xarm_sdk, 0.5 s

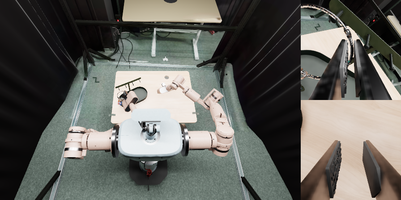R 568 -132 115, 45 16 -88, 35 -94 0, 24. L 499 200 195, 85 36 -38, 52 -58 62, 6. Camera -191 16 1357, 47 -2 -88, -2 -100 2
right.set_servo_cartesian([568.2, -132.0, 115.1, 179.7, -28.4, 20.4])
right.set_gripper_position(246)
left.set_servo_cartesian([498.9, 200.4, 195.3, 121.4, -43.0, 90.3])
left.set_gripper_position(58)

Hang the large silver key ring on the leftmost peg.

right.set_servo_cartesian([568.1, -132.2, 114.9, 179.7, -28.4, 20.3])
right.set_gripper_position(244)
left.set_servo_cartesian([491.6, 208.7, 193.0, 117.4, -42.8, 94.7])
left.set_gripper_position(0)
